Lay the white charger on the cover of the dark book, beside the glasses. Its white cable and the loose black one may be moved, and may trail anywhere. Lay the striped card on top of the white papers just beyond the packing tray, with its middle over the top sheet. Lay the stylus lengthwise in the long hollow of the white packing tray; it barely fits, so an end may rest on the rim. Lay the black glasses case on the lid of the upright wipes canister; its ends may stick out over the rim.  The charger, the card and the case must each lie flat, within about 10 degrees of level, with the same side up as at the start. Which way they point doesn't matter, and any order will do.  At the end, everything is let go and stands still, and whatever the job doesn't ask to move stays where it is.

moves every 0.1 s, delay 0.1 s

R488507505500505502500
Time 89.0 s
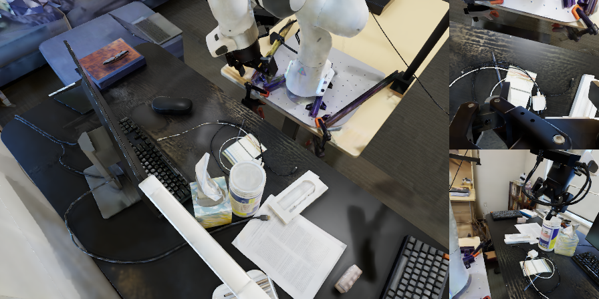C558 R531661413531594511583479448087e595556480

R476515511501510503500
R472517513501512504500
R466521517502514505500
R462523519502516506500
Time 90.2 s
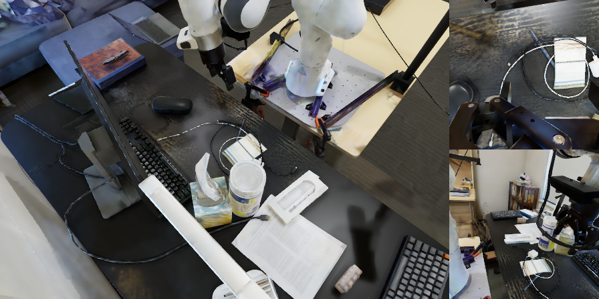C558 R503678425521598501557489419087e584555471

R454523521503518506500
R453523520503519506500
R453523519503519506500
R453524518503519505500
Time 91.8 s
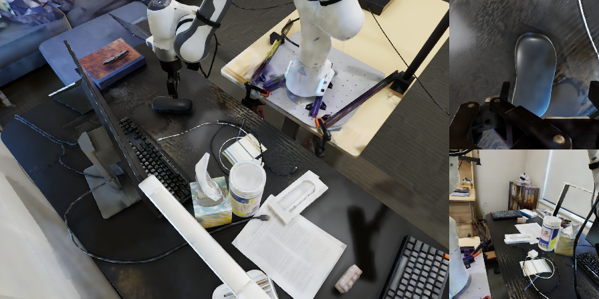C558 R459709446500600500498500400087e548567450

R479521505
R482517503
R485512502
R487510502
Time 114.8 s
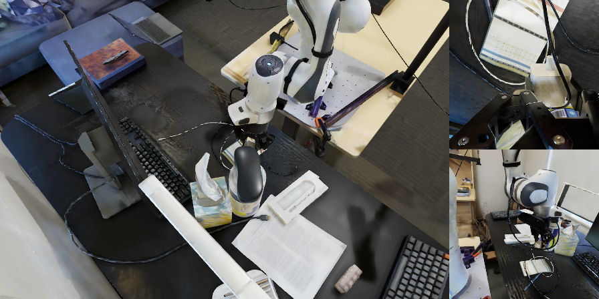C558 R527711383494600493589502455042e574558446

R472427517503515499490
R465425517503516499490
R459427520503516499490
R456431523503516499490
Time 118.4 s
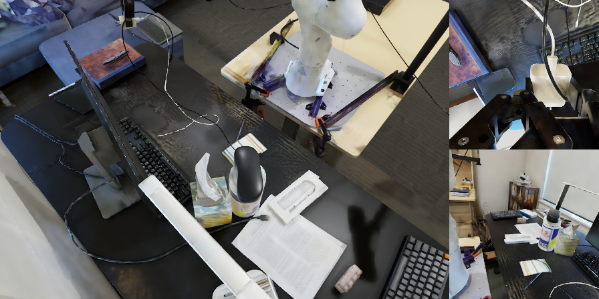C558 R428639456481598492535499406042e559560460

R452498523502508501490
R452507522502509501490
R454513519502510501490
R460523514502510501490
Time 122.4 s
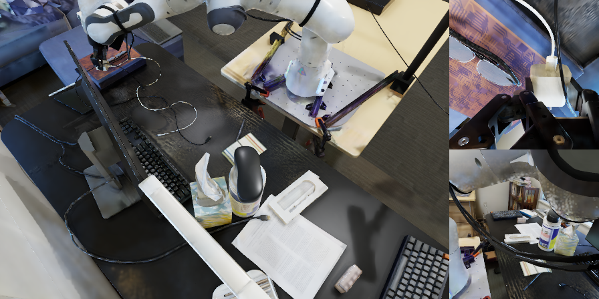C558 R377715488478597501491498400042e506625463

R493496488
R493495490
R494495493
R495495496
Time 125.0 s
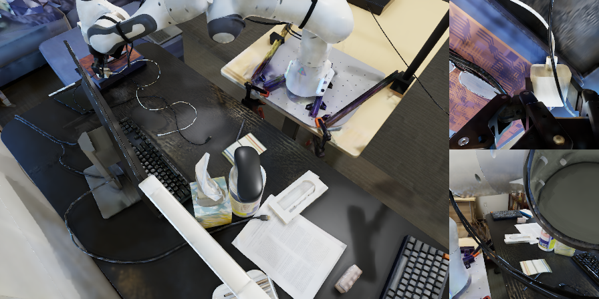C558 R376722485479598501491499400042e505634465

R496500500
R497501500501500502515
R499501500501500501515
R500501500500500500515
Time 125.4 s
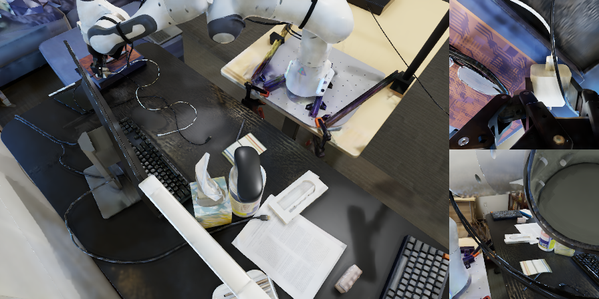C558 R374722485477597502490500400046e505634465

R501500500500500500510
hold
hold
hold
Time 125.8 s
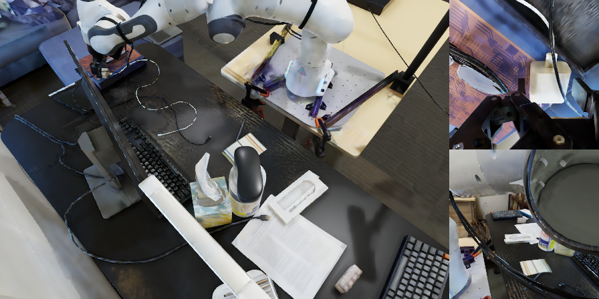C558 R374722485477597502490500400057e505634465

R502501500
hold
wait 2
R501498500
R501498500
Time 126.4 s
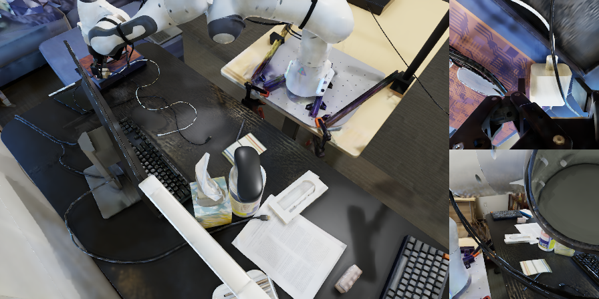C558 R374723485477597502490500400057e505634465

R501498500
R501498500
R501498499
R501498499
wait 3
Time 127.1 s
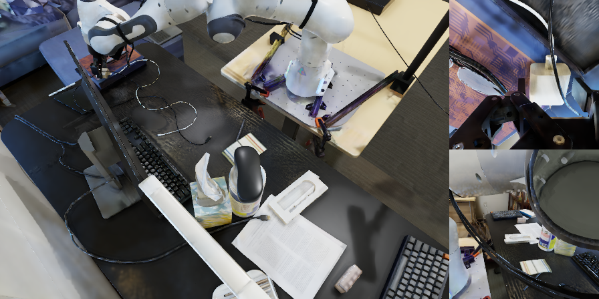C558 R375722485477597502490500400057e505633464

hold
R504482500
R508463499
R516444497
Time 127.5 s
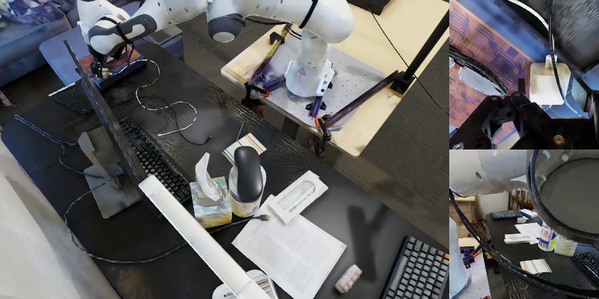C558 R375721485477597502490500400057e506631464

R524432495
R534441491499495498500
R542455489499489497500
R549475486499483497500
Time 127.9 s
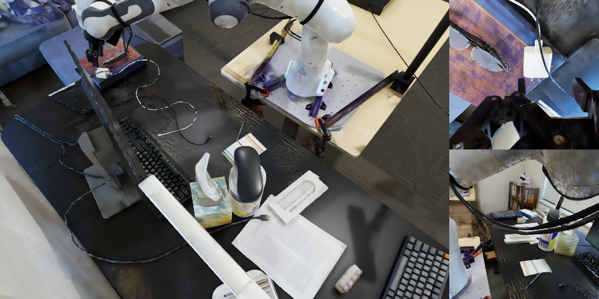C558 R378703482476597501493499400057e509614459

R553489485499479497500
R554498482498477497495
R554500480497476498495
R552499480497477499495
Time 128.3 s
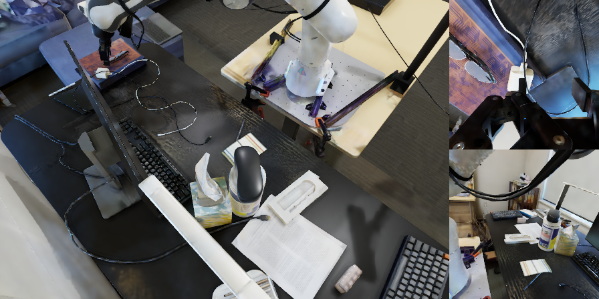C558 R393700476481598494518497402052e516597455

R551497481497477499500
R549495482497477499500
R548494483497477500500
R546493484498477500500
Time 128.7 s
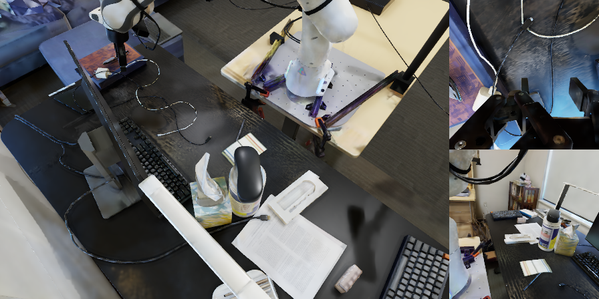C558 R409701469486598486541493409050e523587455

R544493485498477501500
R543493486498478501494
R542493488498478501494
R541493489498478501494
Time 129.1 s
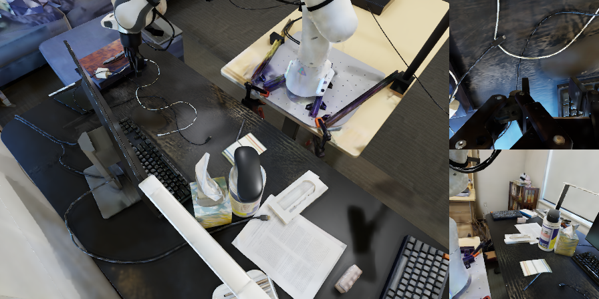C558 R423702462492598480562489422044e530579456

R540493490498478501500
R539493490498478501500
R539493491498478501500
R538493491499480501495
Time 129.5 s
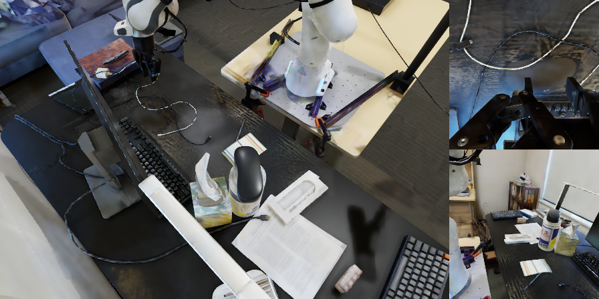C558 R436703456498597476577487438043e535574457

R538493491500482501495
R537492491500484501500
R536492491502489502500
R535492491504493503500
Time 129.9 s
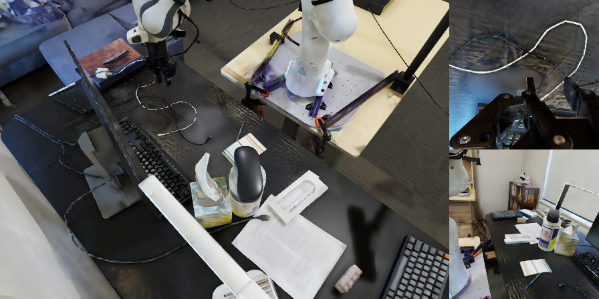C558 R450704450505597475588484455038e542569458

R534493490505496504500
R535493489506498504495
R534492488506499504495
R533491488506501504500
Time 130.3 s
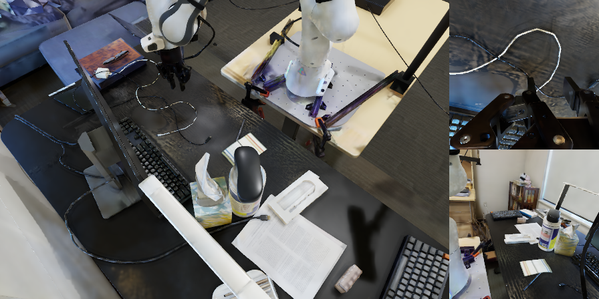C558 R465705444506598480592487464033e551564457

R532491488505501505500
R532491488505502505500
R531491488505502504500
R531490487505502504495
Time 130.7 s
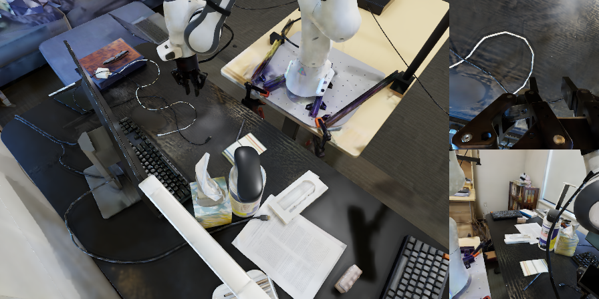C558 R478706439506599485594490467033e559560457

R530490486505502505495
R529490485505502505500
R528490484505502505500
R528490484505502505500
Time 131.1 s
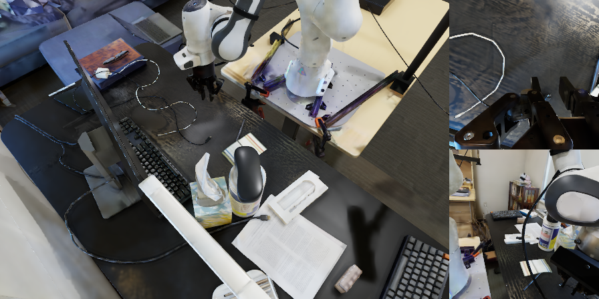C558 R492707434505599491595492470028e567558459

R527491483504502505500
R526494483504502505494
R525497482504502505494
R524499482504502505500
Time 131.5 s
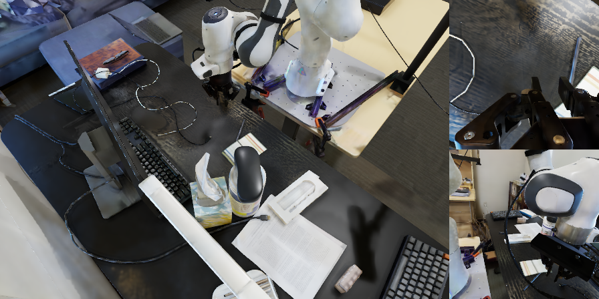C558 R506708428504600497596495474024e574556460

R521507482503503505500
R516513483501504504500
R510516484499505504500
R502514486499506503500
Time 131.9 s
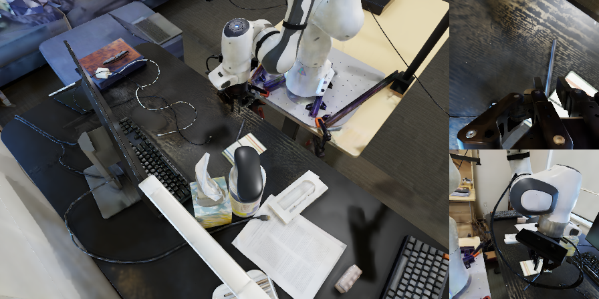C558 R518712424502600501597498477022e577556459

R496515487499506503500
R492515488499506502500
R489514488499506502500
R487513488499506501500
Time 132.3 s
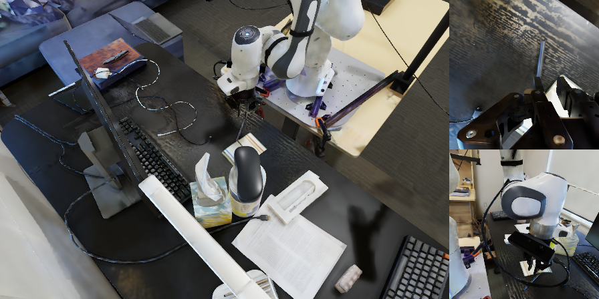C558 R523717423501600501597499478022e574556456

R486511488499507502500
R485509488499507502500
R485508488499506502500
R485508488499506502500
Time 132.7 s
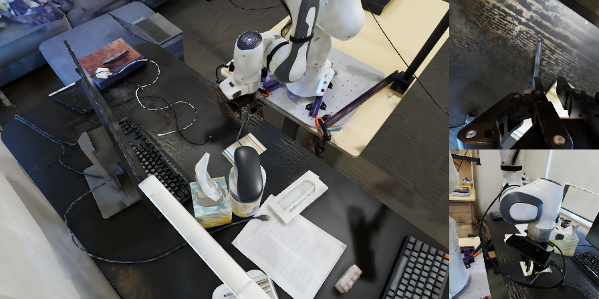C558 R525720423501600501597499477022e570557453

R485507488499506502500
R484505489499506502500
R483503490499506501500
R482501490499505502500
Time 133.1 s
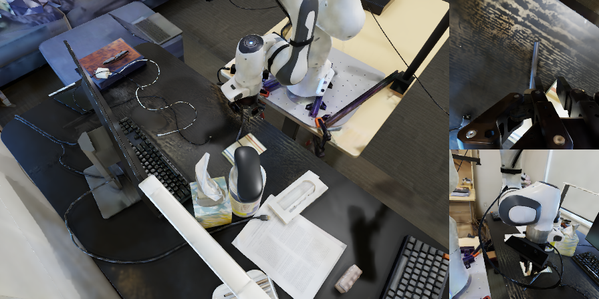C558 R526722422501600501597499477022e568558451

R481500490498505502500
R480499490498506502500
R480499491498506502500
R481500492499505501500
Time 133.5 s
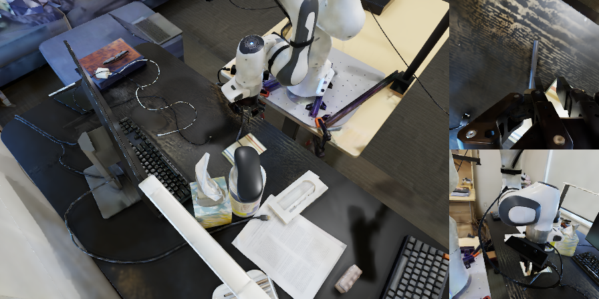C558 R525722421500600500597500475022e567559451

R485501494499504500500
R491502497
R497502499
hold
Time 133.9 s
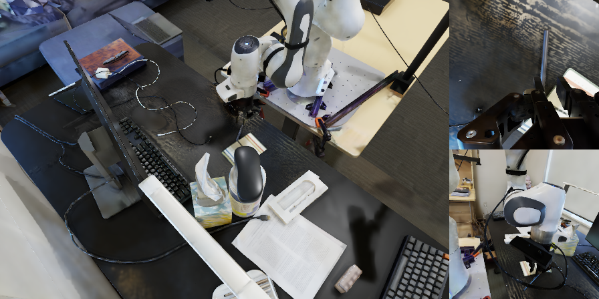C558 R521722419499600499596500471022e566559450

hold
R502498501
R501498502
R501498502
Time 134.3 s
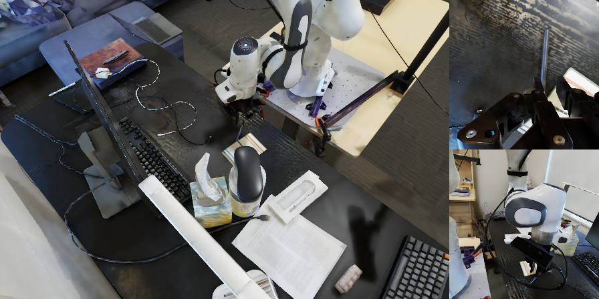C558 R521723419500600499596500471022e565560449

R501498502
R501498501
R501498501
R501498501
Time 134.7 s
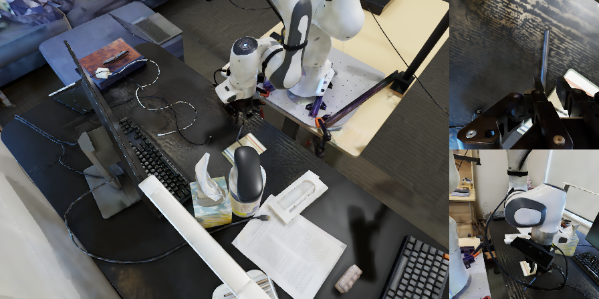C558 R521723419500600499596500472022e565559449

R501498501
R500498500
R500498500
R500498500
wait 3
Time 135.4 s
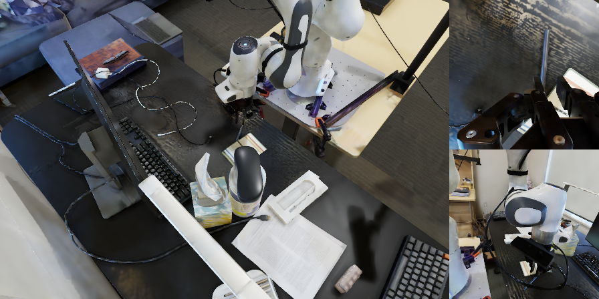C558 R521722419500600499596500472022e565559450

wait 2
R502511501501502500500
R503520501501504500500
R502521500500504501500
R500526499500503501500
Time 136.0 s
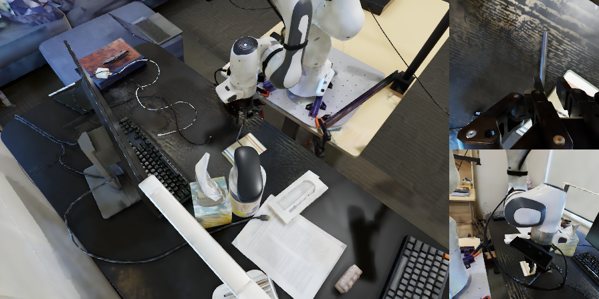C558 R522724420501600500596499471022e564560449

R500528498
R499525497
R498524495
R496523494
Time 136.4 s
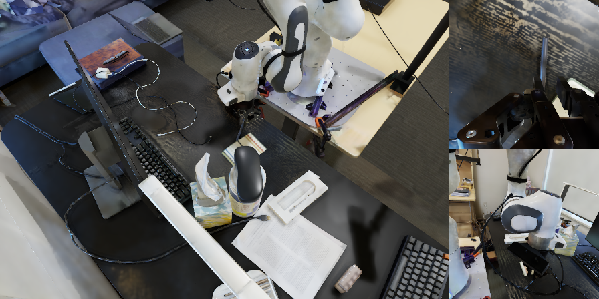C558 R523729421501600500596500470022e559563445

R495522493
R495520493
R495520493
R495520493
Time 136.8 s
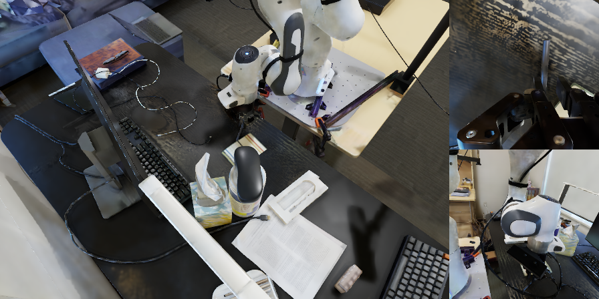C558 R523732421500600500596500470022e555565443

R495520493
R496518493
R496516494
R496513494
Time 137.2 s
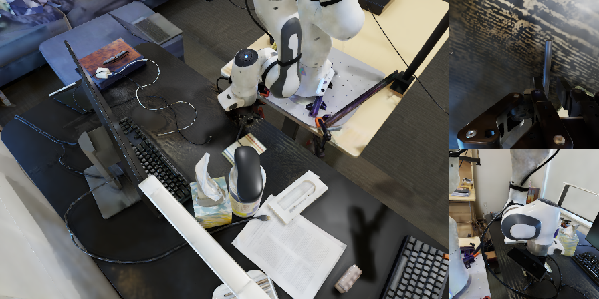C558 R523734421500600500595500470022e552567441

R496511494
R496509494
R496509494499502501477
R497508494500502501477
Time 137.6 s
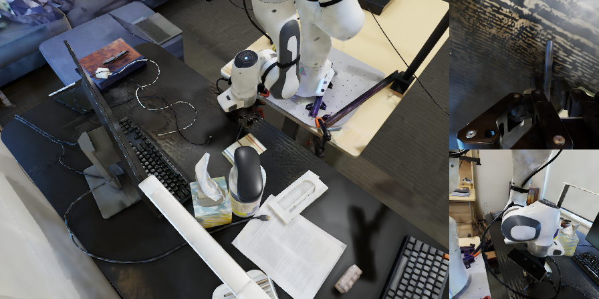C558 R522736420500600500595500469020e551568440

R498507496500501500480
R499504497500500500489
R500504499500500500491
R501504500500500500491
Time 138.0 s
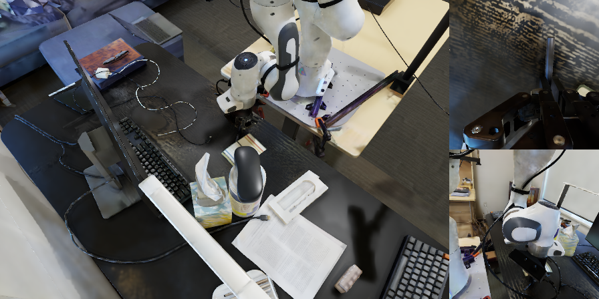C558 R521736419499600499595500468008e550569439

R501504500500500500491
R501504500
R501504500
R501504501
R501504501
R501504501
R501504501
R501504501
R501504501
R501504501
R501504501
R501504501
R501504501
R501502503501508499491
R500501505501516499491
R500499507501523499491
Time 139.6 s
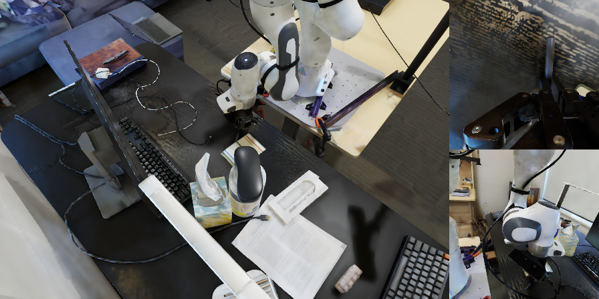C558 R521736419499600499594501465008e550569439

R500498509501527499491
R501494510500527499491
R502490509500527499491
R505468506500526499491
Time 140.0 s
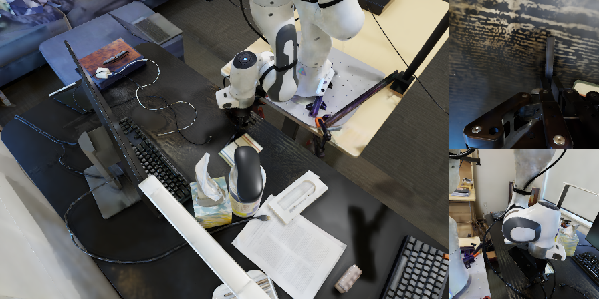C558 R520736421498600500580501440008e551568440

R507447502500526499491
R516443488500519499491
R529445474499513499491
R540456468498507498491
